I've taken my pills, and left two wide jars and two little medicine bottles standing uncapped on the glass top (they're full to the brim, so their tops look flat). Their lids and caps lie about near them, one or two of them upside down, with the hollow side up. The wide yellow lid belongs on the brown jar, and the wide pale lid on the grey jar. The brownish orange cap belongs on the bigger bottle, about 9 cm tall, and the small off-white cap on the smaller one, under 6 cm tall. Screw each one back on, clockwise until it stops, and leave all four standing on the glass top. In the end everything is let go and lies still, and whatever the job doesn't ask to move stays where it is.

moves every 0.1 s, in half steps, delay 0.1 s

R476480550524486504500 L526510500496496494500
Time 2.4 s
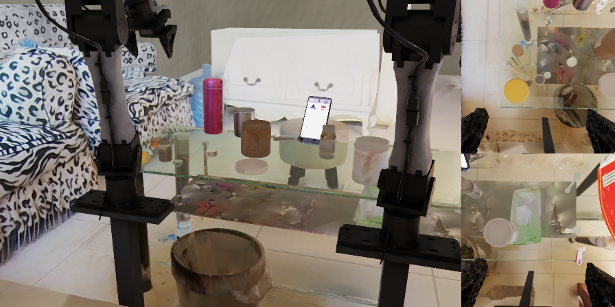C518 R611523488516589543594500467094 L453523537512589543596501471094

R451462599548472507500 L552520500493492487500
R410450634567452517500 L591544490483488483500
R381438646577442523500 L613558484477484478500
R358424638582432528500 L626574475473478480500
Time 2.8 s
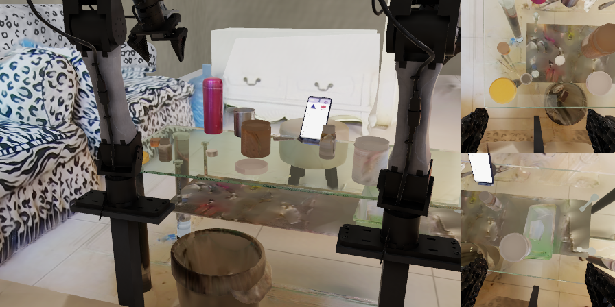C518 R604523500504582557598508480094 L464527535518591538595494469094

R345410629586426530500 L624582471471470482500
R337402617590418530500 L621588466471464486500
R334396607592410531500 L617592466471458488500
R335396595592404531500 L615596466472452492500
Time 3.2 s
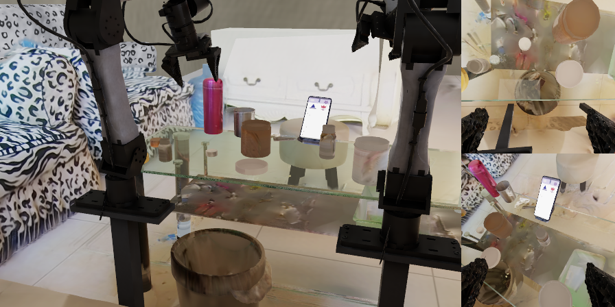C518 R582519519470558575595524520094 L485541527523595522596483476094

R337402589592398531500 L615600466474448494500
R354418584585398524500 L613606468476442498500
R368426575583400520500 L610610470478438500500
R395440561573412515500 L608612474482434503500
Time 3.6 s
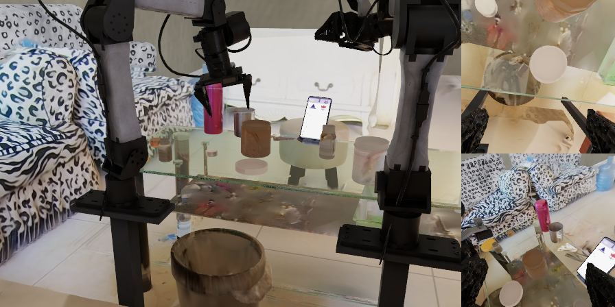C518 R560514535430524567571523566094 L504558519520597510598480496094

R414444550567422511500 L606614473484432505500
R437460534556436506500 L590608478487434507500
R450482527544446503500 L576602481489436509500
R465504516528456502500 L540586497493448514500
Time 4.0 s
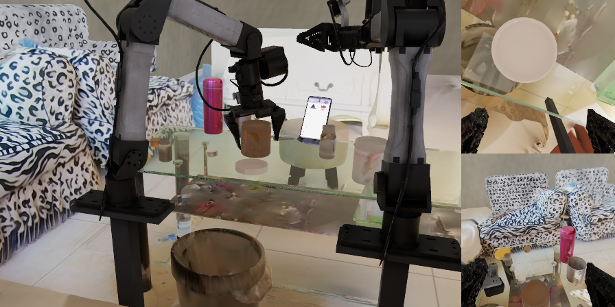C518 R549514548410505543544509590094 L521577512514599503596486524094

R473516512518466501500 L513574511495458518500
R479520507510474501500 L492556524497470518500
R484520503504480500500 L482548529497478518500
R486506499502486500500 L482528527499484514500
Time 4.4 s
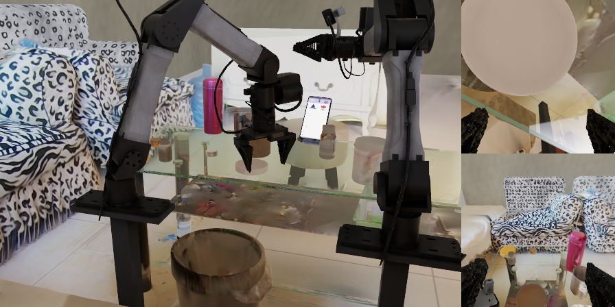C518 R546519552405501531531504595094 L525590510506600499591495540094

R488496495504490500500 L484512525501488510500
R488490495504492498500 L491500519504492506500
R490490495504492498500 L493498516504494506500
R490492497502492500500 L491498513504496506500
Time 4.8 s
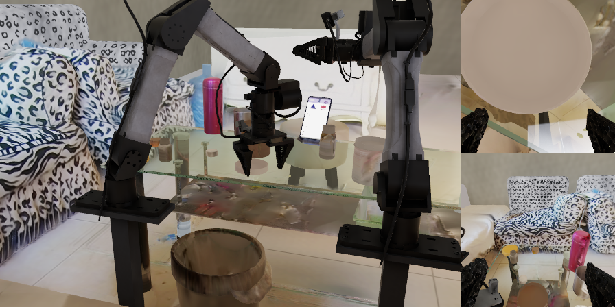C518 R546520552404501529529504596094 L524593512503600498590498544094

R490494497502492500500 L491498513504496506500
R492500497 L489500511502496506500
R494500500 L488502505500496506500
L486504499498498506500
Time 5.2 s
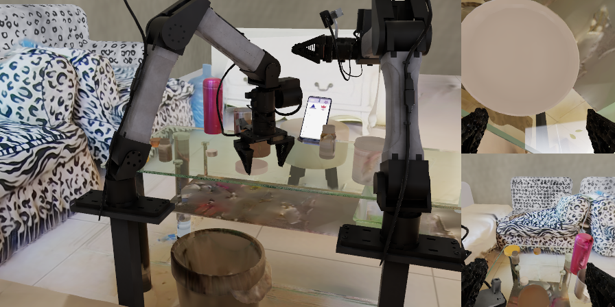C518 R544520551403501526526503597094 L524592514503600500589497545094

L488502495498500506500
L490500493
L494500496
L498500496
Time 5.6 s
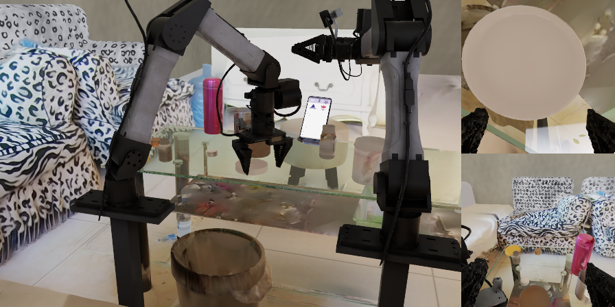C518 R544520551403501525525503597094 L523593514501600500589499546094

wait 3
L494504500498498500500
L486506501498498502500
L483508507498494502500
L479510515498492502500
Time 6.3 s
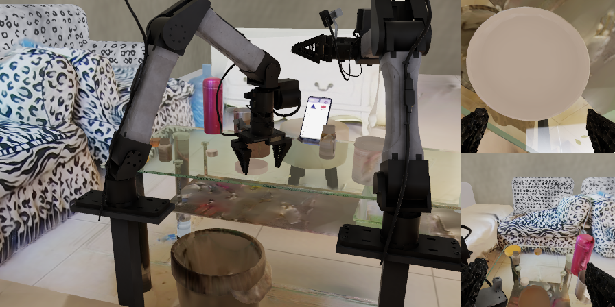C518 R544519551403501525525503597094 L522592514500600500589500546094

L477510520498490504500
L474512526498488504500
L474512528498488502500
L476506530498488502500
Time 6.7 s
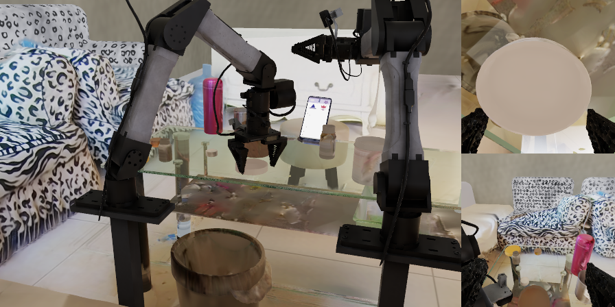C518 R544519551403501525525503597094 L519593518500600499586501551094

L482502525500490500500
L489502517500494500500
L495502510
L498502504
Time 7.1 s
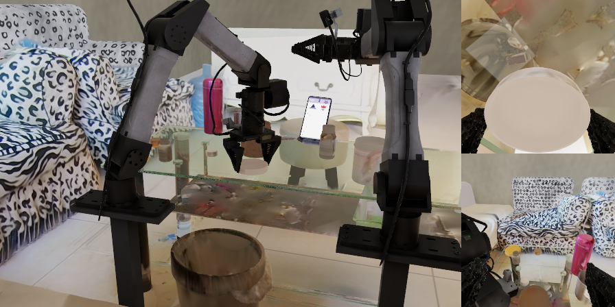C518 R544519551403501525525503597094 L517594521499600499583502555094

L500500504
hold
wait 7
L500500500500500500460
L500500500500500500460
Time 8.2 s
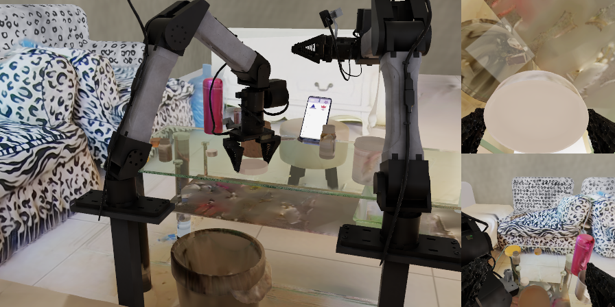C518 R544519551403501525525503597094 L516594522499600499583501556090

L500500500500500500460
L500500500500500500460
L500500500500500500460
L508472501505500490490
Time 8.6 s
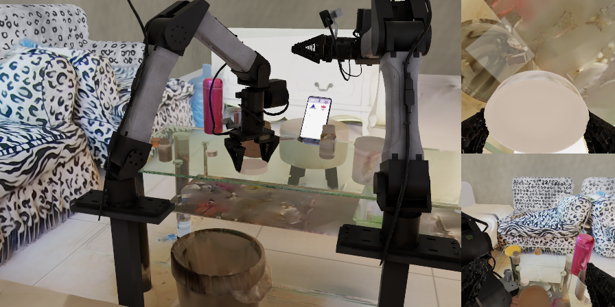C518 R544519551403501525525503597094 L516594522499600499583501556085

L514444503509500481490
L536408499507496452490
L558376496503492424490
L576350501496494389490
L591342512491498367490
L582334526496510359490
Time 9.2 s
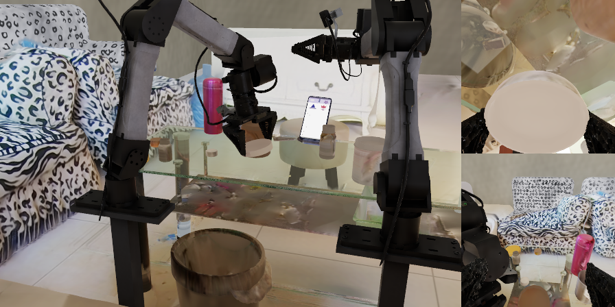C518 R544519551403501525525503597094 L520579523530596500576476560085

L578318536508520356490
L557302546529528366490
L536288553547532373490
L512280551564536384490
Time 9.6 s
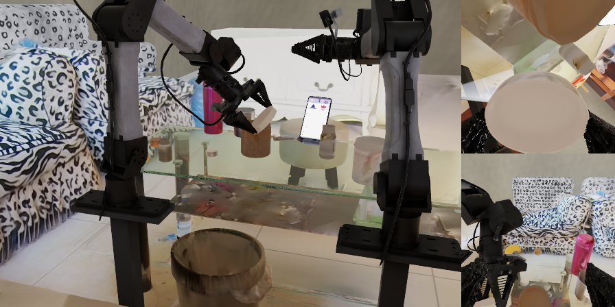C518 R544519551403501525525503597094 L524562532577564501550439562085

L493278544578540393490
R470528496492500499500 L476288526587546408490
R438556494484498501500 L463298509592548420490
R411586482474496500500 L461338491584546440490
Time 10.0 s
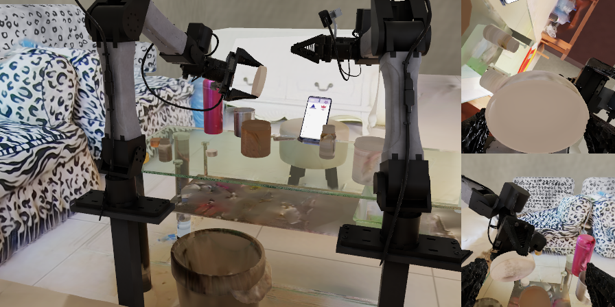C518 R542520551403501524524503597094 L521539545597524506520410539085

R402606475468496498500 L461376481575544457490
R419586480474498496500 L471422478556536472490
R435562485482500497500 L477450478539530483490
R454530495492500497500 L486464475531522488490
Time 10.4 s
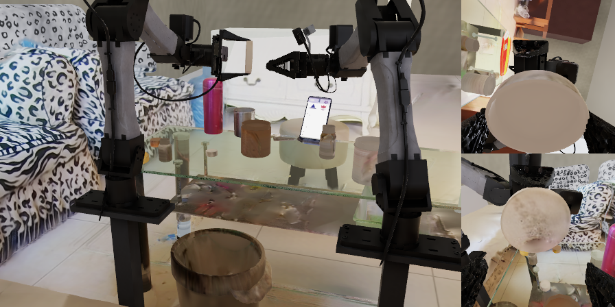C518 R526531546401504517517515597094 L515526548600505498505401514085

R464510497500500498500 L494466475525518490490
R482504503 L498466478525514492490
R494502506 L499468480523512492490
R501502508 L499472480521512493490
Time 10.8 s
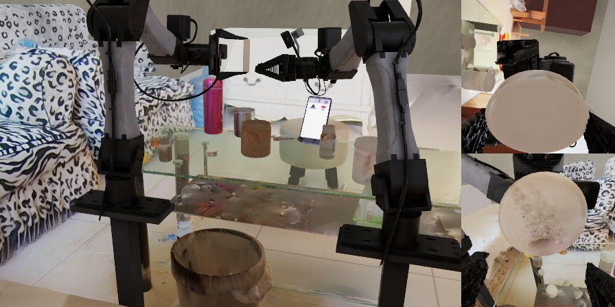C518 R520533544401504514515516598094 L514525548600503494503401511085

R503504508 L499472482521510493490
R503502508 L499476486519508493490
R504502506 L499478490516506495490
R504502504 L501482492512504497490
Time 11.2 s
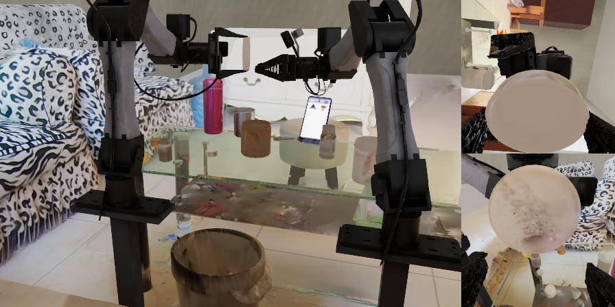C518 R520533545401504515516515598094 L514523546600501490502400506085

R502504502 L500490496506502498490
R502504502 L500494498
hold
hold
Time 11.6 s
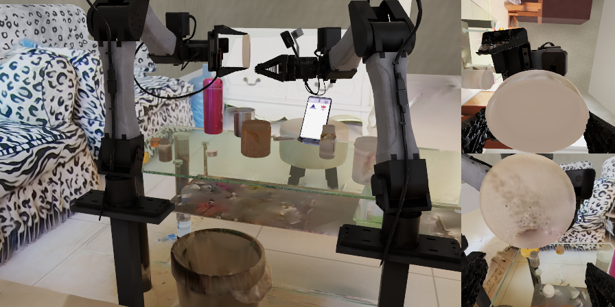C518 R520533545401505516517515597094 L514521545599500488501400503085

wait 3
R478498492500494500500
R457496487502488500500
R447496488502486500500
R443498488504486500500
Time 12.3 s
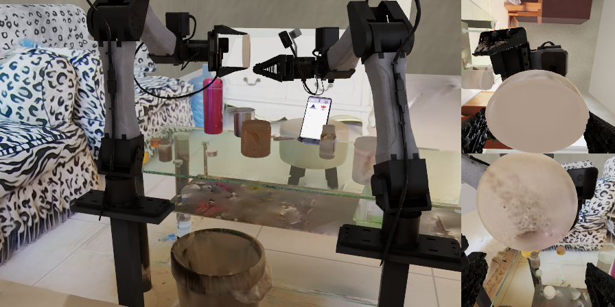C518 R517533545401505514515515598094 L514521545599500488501400502085

R460500493502490502500
R476502496502494502500
R490488499504496502500
R496472500508498503500
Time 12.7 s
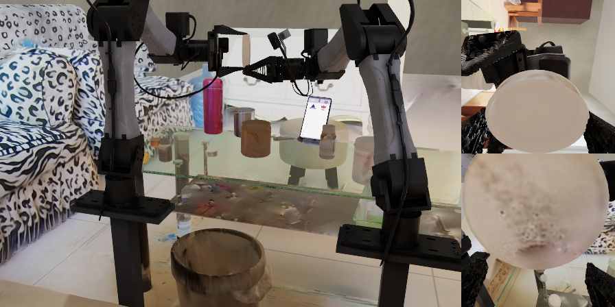C518 R511534544401505510510515598094 L514521545599500488501400502085

R498450500514498503500
R500440500518498503500
R500438498518498503500
R500438496516498503500
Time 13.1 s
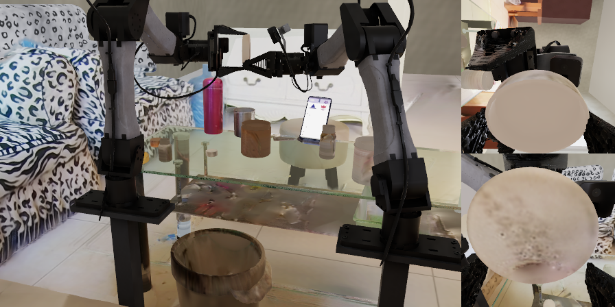C518 R511529546401503510510509599094 L514521545599500488501400502085

R500450494514498503500
R501456492512498503500
R503466492508498503500
R501472490506498502500
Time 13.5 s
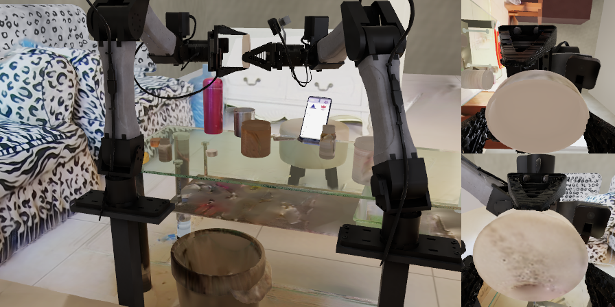C518 R511524546401502510510504599094 L514522545599500488501400503085

R501474490506498502500
R501474490506498502500
R501474490506498502500
R501474490506498502500
R501474490506498502500
R501476490508500503500
R501478492506500500500
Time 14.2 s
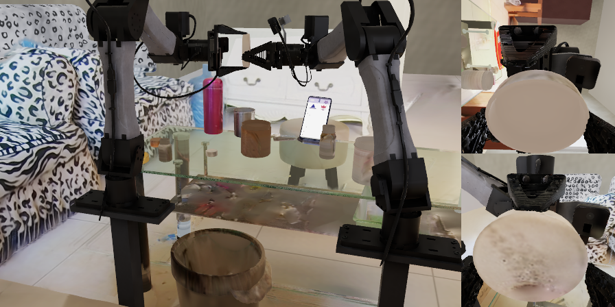C518 R511524547401501510510504599094 L514521545599500489501400502085

R503480492
R503484492
R500486494
R500494496
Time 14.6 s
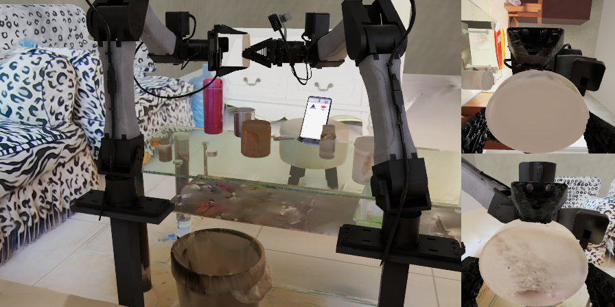C518 R511521546401501510510502599094 L514521545599500489501400502085

hold
R500508502
R500508502
R500506502
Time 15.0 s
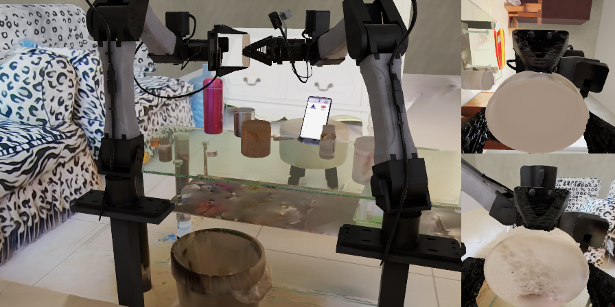C518 R511520545401501510510502599094 L514521545599500489501400502085

R500504502
hold
hold
hold
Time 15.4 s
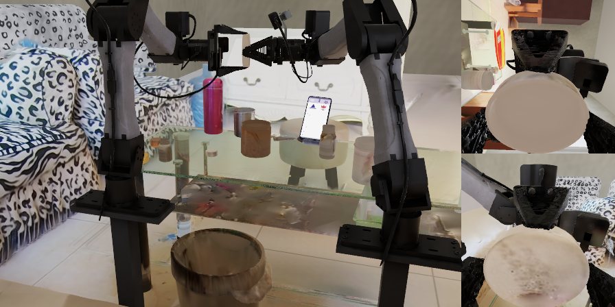C518 R511521545401501510510502599094 L514521545599500489501400502085

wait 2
R500502500500500500460
R500502500500500500460
R500502500500500500460
R500502500500500500460
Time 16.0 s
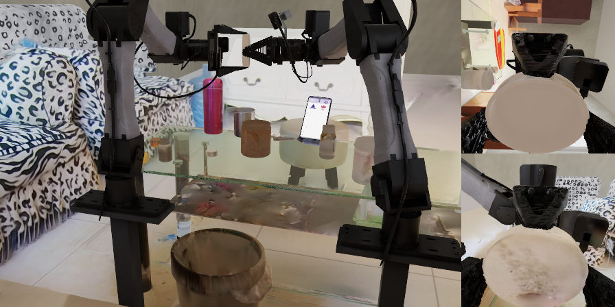C518 R511521546401501510510502599085 L514521545599500489501400502085

R500502500500500500460
hold
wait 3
L500500500500500500514
L500500500500500500509
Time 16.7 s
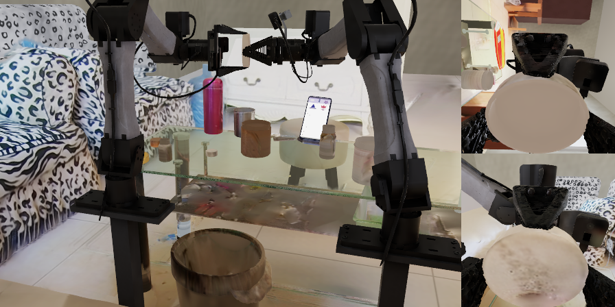C518 R511521546401501510510502599085 L514521545599500489501400502085

L500500502500500500508
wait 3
L494496474502500500500
L488490447504502498500
L465492433
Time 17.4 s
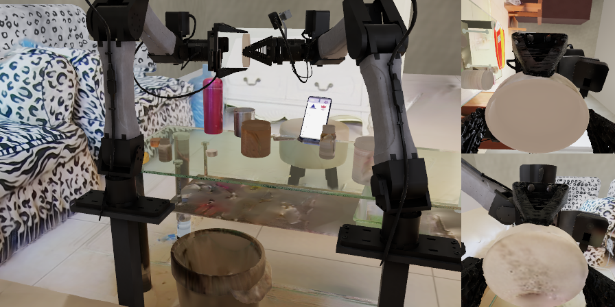C518 R511521546401501510510502599085 L513521544599500489501400502093

L444494436506502498500
L458508439518504497500
L480524440528504498500
R521506521507520492490 L534542422540508495500
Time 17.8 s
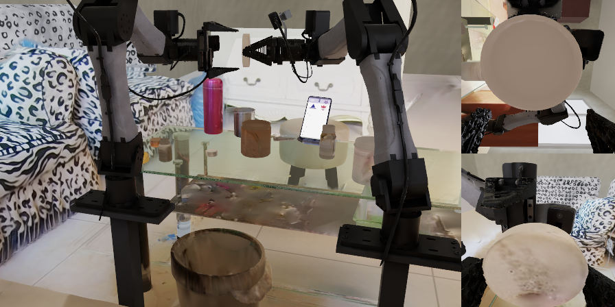C518 R511521546401501510510502599085 L507520535599500489500400498093

R539510543513540487490 L573550409551510494500
R578532558514562465490 L595560396557510492500
R616546564518578449490 L593560400565504489500
R645568544515578429490 L581558407573496483500
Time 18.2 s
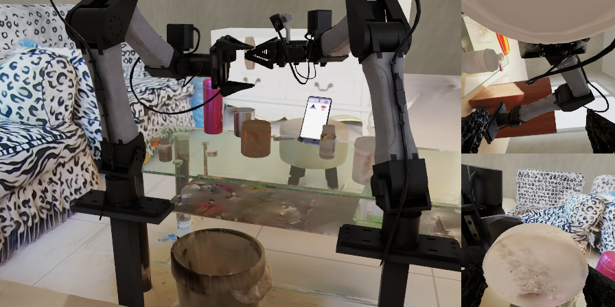C518 R516523551404507526526494596085 L519530518598502478497402481093

R657592523508570414490 L574556411578492479500
R655612489497554406490 L572556421588484476500
R653622463487542401490 L573558429594478473500
R651622430479528398490 L584564452602466473500
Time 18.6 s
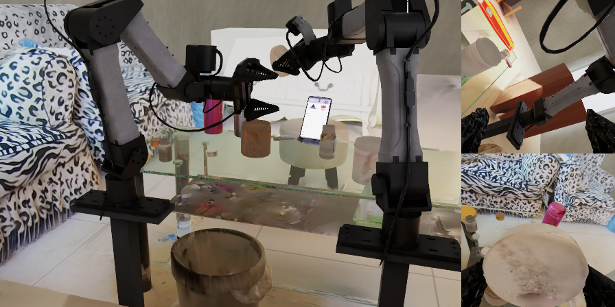C518 R538531555427536558551471581085 L531542499596504474490413451093

R647612408475516400490 L594572473606458475500
R640598386469504404490 L612560508606448477500
R633588371464496407490 L622540537606442477500
R624578358458486413490 L624530563600438481500
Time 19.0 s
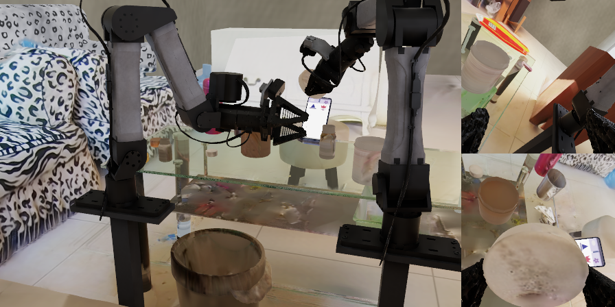C518 R559545545458568560541456580085 L548559488598509485492444418093

R617572348452480418490 L621520575593438483500
R608570339445476428490 L597528575581444490500
R598570330439472434490 L577542572568448499500
R582566333436472447490 L560538560548460499500
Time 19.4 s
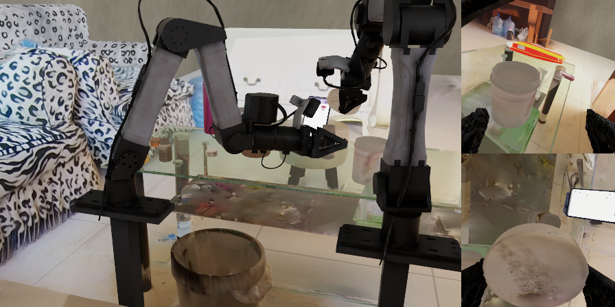C518 R576553526484589543518460590085 L567569495599509510511483402093

R569562342433472457490 L551534546530472498500
R546560383444480474490 L530536530516484497500
R526560420453488487490 L515540517508490501500
R512544447466494494490 L503528508504494498500
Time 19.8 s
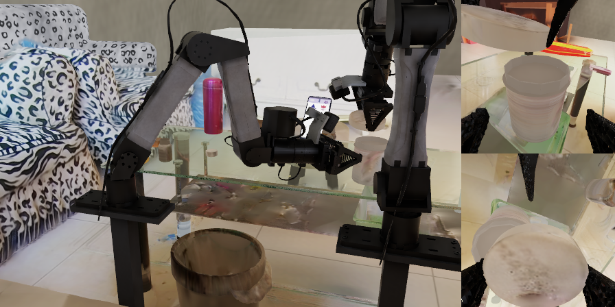C518 R585561510499598521501479598085 L575578500597511523523498403093

R507536460472498496490 L502510506502496496500
R505530462476500498490 L504496504503496492500
R503526464478500498490 L504492504503496492500
R502526466478500500490 L502492504503496492500
